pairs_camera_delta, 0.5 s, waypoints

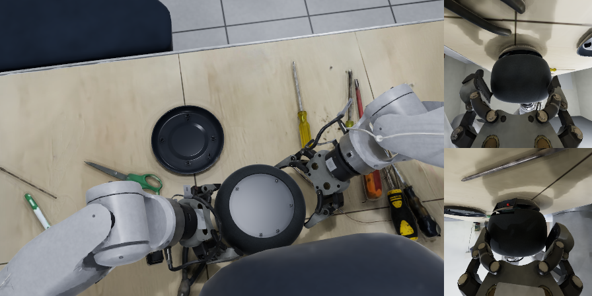R 128 92 803, -60 53 60, 47 84 -27, 118. L 7 131 778, 60 13 79, -22 -92 32, 118. Camera 856, 0 -32 -95

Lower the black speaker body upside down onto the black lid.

R: position x=-11 y=+5 z=+0 rotation rx=-0.8 ry=-1.9 rz=+0.4 grip=-4 | L: position x=+9 y=+3 z=+4 rotation rx=+0.4 ry=+2.5 rz=-0.5 grip=-4
